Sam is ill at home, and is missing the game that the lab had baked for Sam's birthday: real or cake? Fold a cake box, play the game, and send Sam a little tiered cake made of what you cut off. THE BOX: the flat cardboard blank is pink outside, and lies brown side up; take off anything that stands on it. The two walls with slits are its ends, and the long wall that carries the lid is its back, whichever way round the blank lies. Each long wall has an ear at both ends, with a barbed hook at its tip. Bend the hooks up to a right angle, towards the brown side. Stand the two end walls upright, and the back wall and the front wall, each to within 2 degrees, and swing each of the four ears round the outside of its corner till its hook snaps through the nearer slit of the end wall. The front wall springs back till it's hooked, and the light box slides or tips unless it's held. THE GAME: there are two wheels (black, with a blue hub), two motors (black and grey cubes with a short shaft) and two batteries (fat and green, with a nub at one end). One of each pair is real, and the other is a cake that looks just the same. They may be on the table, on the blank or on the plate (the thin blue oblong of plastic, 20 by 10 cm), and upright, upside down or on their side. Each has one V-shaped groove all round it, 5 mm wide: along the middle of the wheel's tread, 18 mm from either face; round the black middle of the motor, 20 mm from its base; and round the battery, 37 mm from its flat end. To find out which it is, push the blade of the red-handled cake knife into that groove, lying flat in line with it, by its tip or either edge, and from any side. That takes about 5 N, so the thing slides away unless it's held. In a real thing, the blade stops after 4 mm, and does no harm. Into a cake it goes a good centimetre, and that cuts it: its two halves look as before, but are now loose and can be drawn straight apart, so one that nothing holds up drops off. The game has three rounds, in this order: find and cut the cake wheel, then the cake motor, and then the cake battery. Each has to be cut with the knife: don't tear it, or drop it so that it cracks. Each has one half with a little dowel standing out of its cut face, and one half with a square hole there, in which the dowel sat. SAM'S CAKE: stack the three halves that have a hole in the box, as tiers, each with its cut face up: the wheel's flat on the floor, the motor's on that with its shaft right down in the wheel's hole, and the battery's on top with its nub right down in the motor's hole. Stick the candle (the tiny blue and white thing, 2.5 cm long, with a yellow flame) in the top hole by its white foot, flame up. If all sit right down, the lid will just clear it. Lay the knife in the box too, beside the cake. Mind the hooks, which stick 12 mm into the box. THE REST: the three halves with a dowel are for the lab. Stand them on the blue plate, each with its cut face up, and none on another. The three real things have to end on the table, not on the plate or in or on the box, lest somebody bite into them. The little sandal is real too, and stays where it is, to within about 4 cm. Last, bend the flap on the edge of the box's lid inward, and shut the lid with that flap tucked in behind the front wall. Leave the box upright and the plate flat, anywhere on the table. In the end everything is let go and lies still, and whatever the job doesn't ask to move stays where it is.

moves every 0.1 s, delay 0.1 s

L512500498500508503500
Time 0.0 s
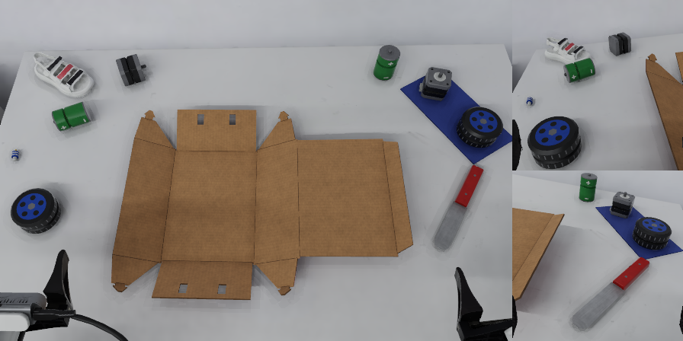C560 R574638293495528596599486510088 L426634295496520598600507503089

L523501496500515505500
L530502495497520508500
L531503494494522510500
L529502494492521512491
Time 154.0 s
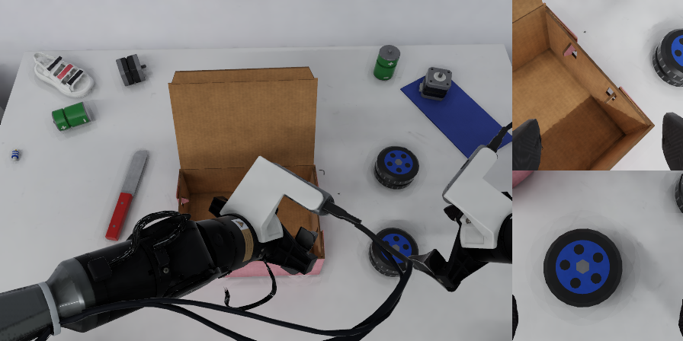C560 R558647306463586534567499574087 L507638307548575546579485441066

R491517501499505500500 L480500508505497492494
R493517502499504500500 L476501510506495491494
R492519501499504499500 L468501512507494491500
R495517501498503499500 L479501511506496493500
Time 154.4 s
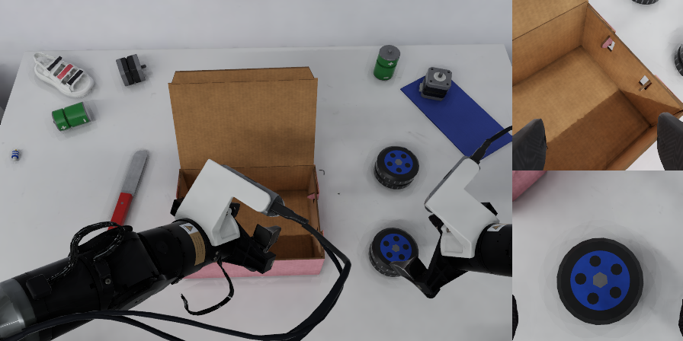C560 R553651305463586536569499572087 L496637308551569552581483444061

R499514501498503499500 L479502511506495494494
R502511502498503498500 L475503513507493493494
R503510502498502498500 L467504514508491493500
R504510502498502498500 L478503513506493494500
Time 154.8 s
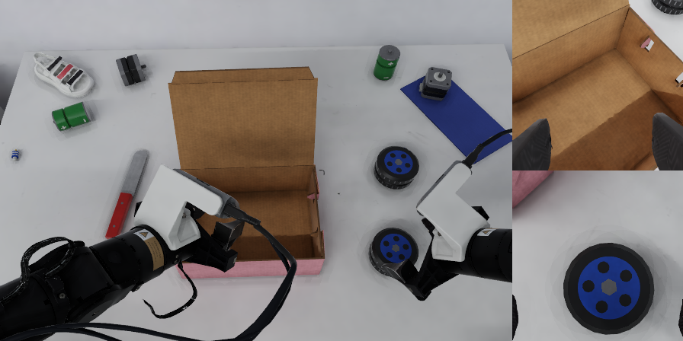C560 R552652305463585537570500571087 L485638310549563559584484448055

R504510502498501498500 L478504513507493495494
R503508501 L474506515507491495494
R502505500 L467508516508489496500
R501502500 L478506514506492496500
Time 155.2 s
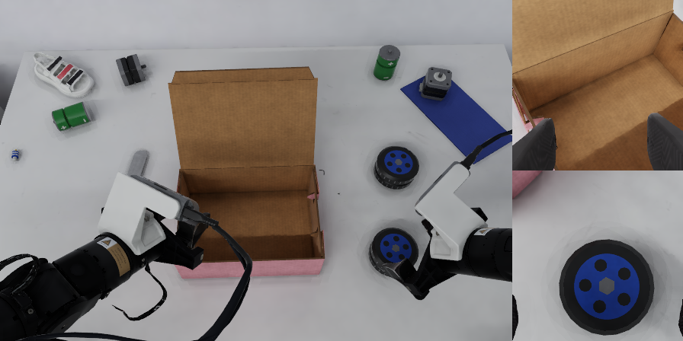C560 R552654305464586536571500570087 L474639312545558568588485454050

L477507515506491496494
L472508518506489497494
L465511519507487498500
L475508516506490498500
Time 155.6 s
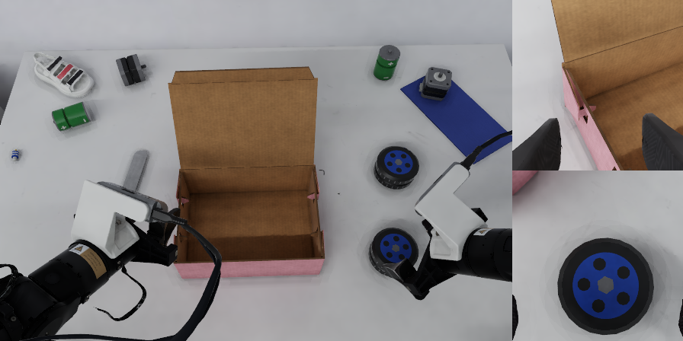C560 R552655305464586536571500570087 L463642314538554575592487462044

L475510517504489499500
L471514520503488500500
L465519522503486501500
L474516518502489501500
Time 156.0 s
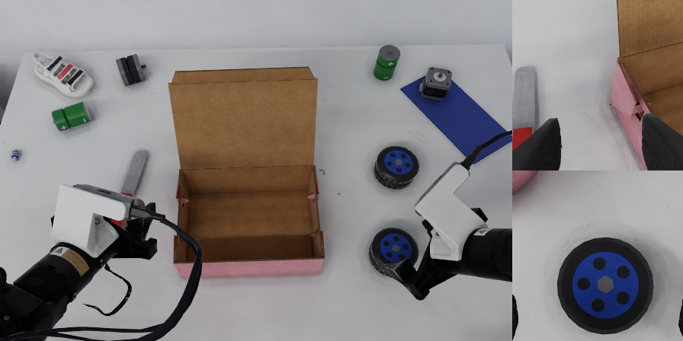C560 R552655305465586536571500570087 L454645318529552580596491472044

L478516517502491502500
L480517518501491502500
L480518518500491502500
L482516516500492501500
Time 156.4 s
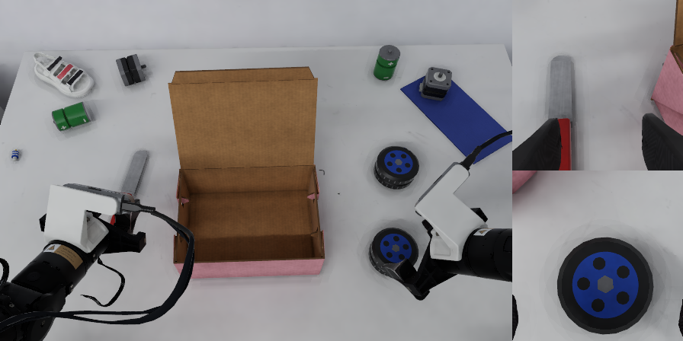C560 R552655305465586536571500570087 L447650321520554582598495479044

L485513514501493501500
L488511513501494500500
L490510512502495501500
L490510512501495500500
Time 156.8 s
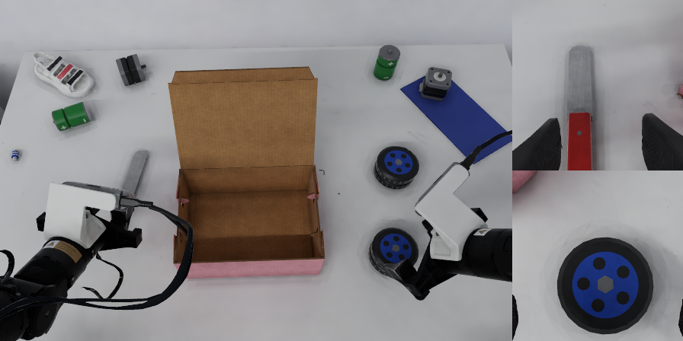C560 R552655305465586536571500570087 L444654323516556581598497483044

L491509512501495501500
L491509511501495500500
L491508512502495501500
L492505513503495500500
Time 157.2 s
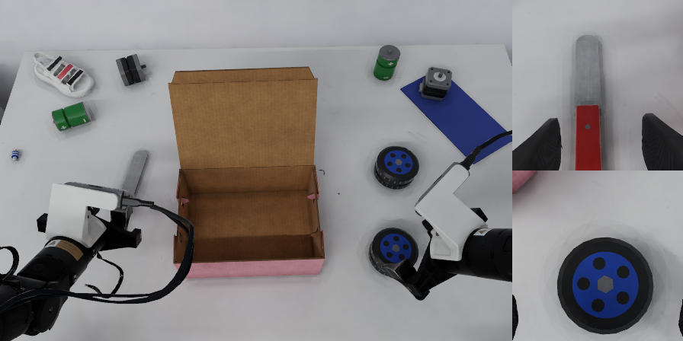C560 R552655305465586536571500570087 L442657323514558580599499484044

L493502512503496500500
L494501511503496499500
L495500510503496499500
L495500510503496499500
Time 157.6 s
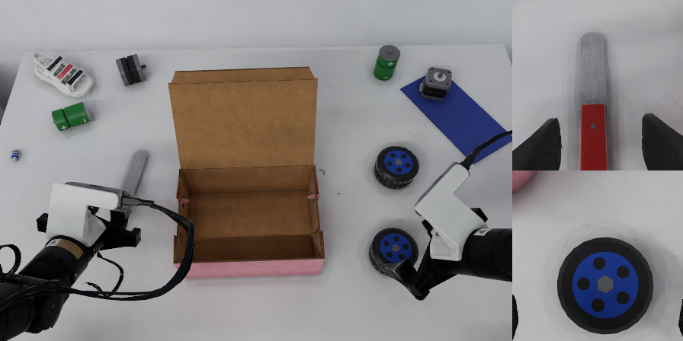C560 R552655305465586536571500570087 L442658324512558580599500485044

L495500510503497499500
L496498509503497499500
L498497506503498499500
L499498503
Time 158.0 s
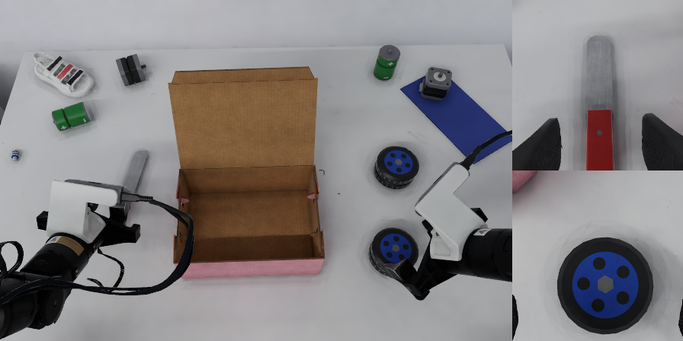C560 R552655305465586536571500570087 L441658326511557581599499487044

hold
hold
hold
hold
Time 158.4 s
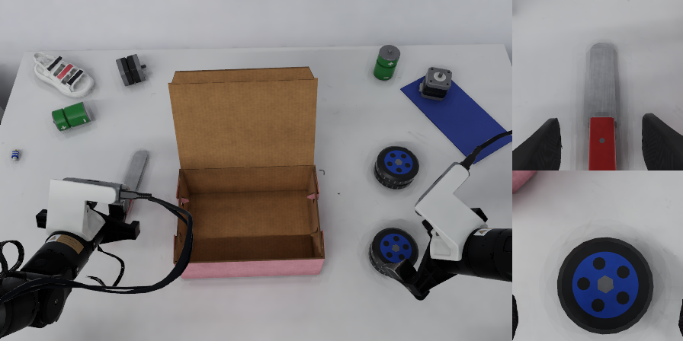C560 R552655305465586536571500570087 L440658326510556582599499488044

R499510504 L501509505
R499521507 L502517511499501500500
R500517507 L502513510
R499517506 L503511511
R497517505 L504511511501502499500
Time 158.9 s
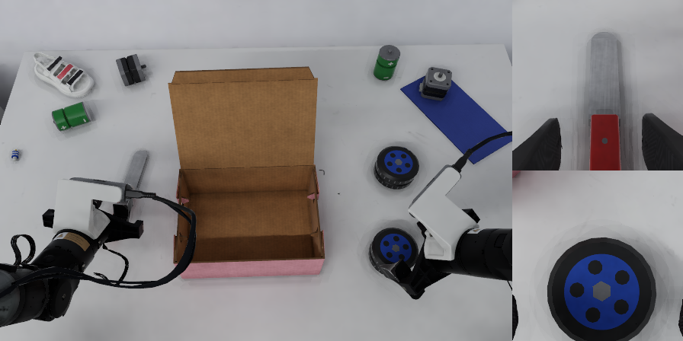C560 R552659307465587535570500571087 L440663329510557581599500488044

R497519504 L504511511
R498513503 L504506508
R498510502 L503504507
R497509501 L502504507
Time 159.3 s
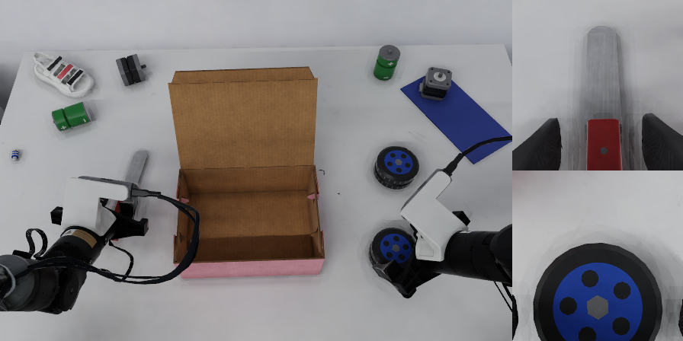C560 R551665308465587536570499571087 L441667331511557581599500487044

R497509500 L502504507
R497509500 L503503506501502499500
R496509499 L503502506
R496509498 L503502506
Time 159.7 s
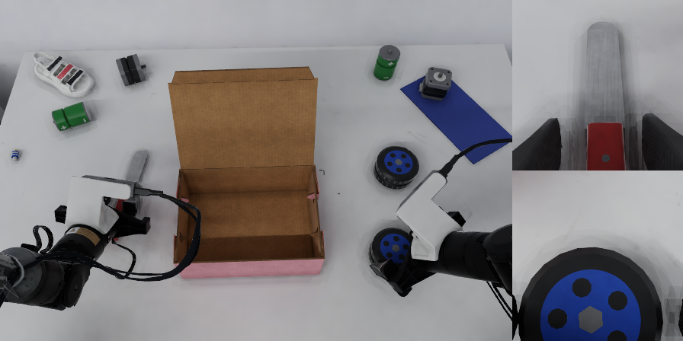C560 R551668310466587537571498570087 L441670333511558581599500487044

R497507498 L503502506
R497504498 L503499504
R497501497 L502498502
R497500496 L502498500
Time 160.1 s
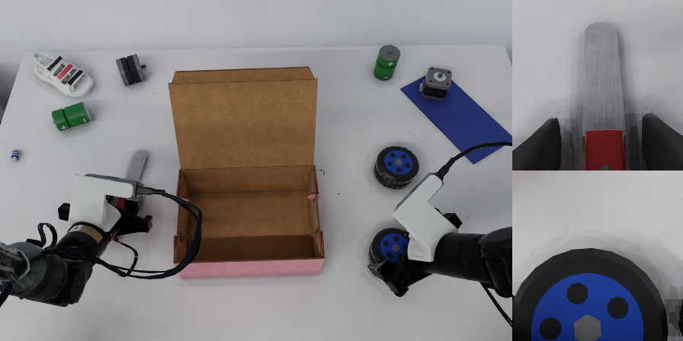C560 R551670310467587537572498570087 L441671335512557581599499486044

R497499496 L502498500
R497499496 L502498500
R497499497 L502498500
R497499497 L502498500
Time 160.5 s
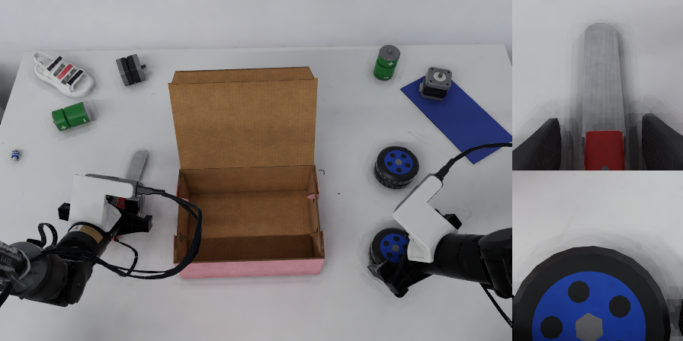C560 R551670310467587537572498570087 L441671335512557581599499486044

R497498498 L501498500
R497498499
R498498500
R499498500
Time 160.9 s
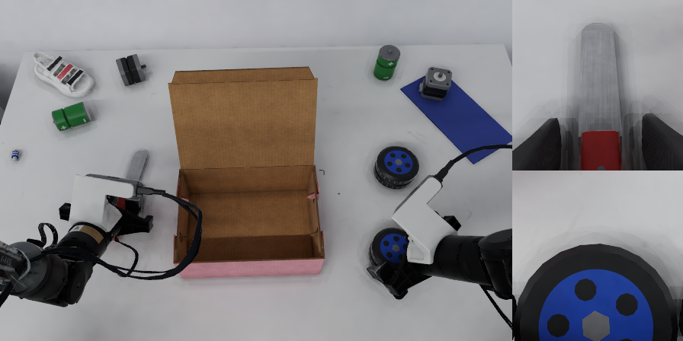C560 R550670309466587536571499570087 L442671335513557581599499485044

hold
hold
hold
hold
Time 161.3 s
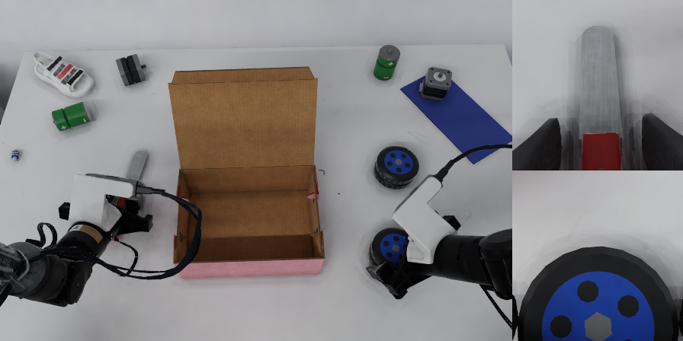C560 R550670309465587536571499570087 L442671335513556582599499485044

hold
R500500500499500500460 L500500500500500500460
R500500500499500500460 L500500500500500500460
R500500501500500500460 L500500500500500500472
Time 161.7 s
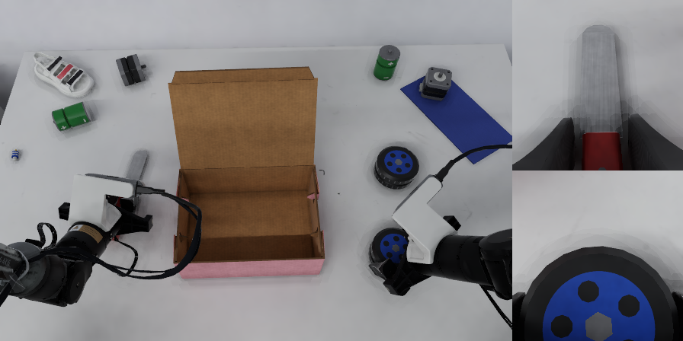C560 R550670309465587536571500570072 L442671335513557581599499485025

R500500501500499500460 L500500500500500500480
R500500501500500500460 L500500500500500500480
R500500501500500500460 L500500500500500500480
hold
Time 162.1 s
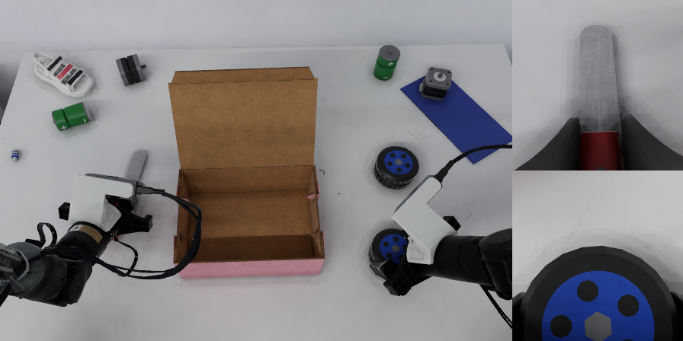C560 R550670309465587535571500570070 L442671335513557581599499485022

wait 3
R501492501 L500493500
R501484502 L500485500
R501477502 L500479500
R501473503 L500477501
R495468503503495501490 L500478501
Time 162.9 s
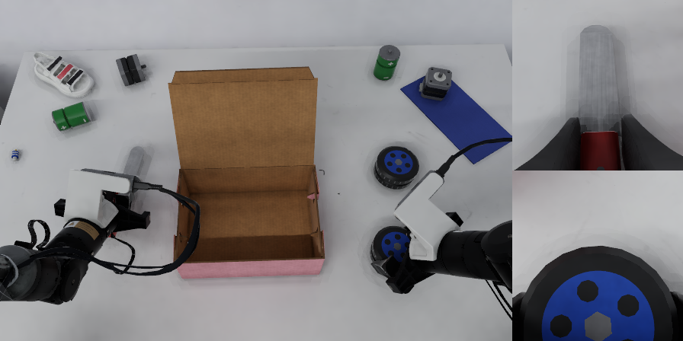C560 R550666308465587534570501571070 L442666334513557581599499486022

R489463504506489502490 L500478501
R482458506508483503490 L503471496501503506490
R477455507508481504490 L506464492502506512490
R472455508509479504490 L510454484502511516490
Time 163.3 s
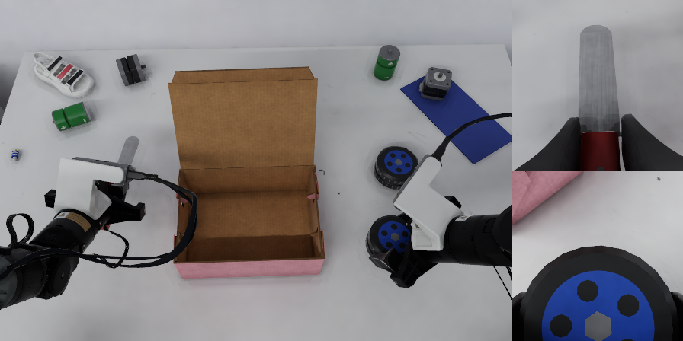C560 R545655309457585531559501580070 L442657334512556582599502484022

R467457507509478504490 L513447479501515517490
R467464507509480504490 L516453476500516514490
R467470506508482504490 L517461475499516511490
R469475506507485504490 L517469475498515509490
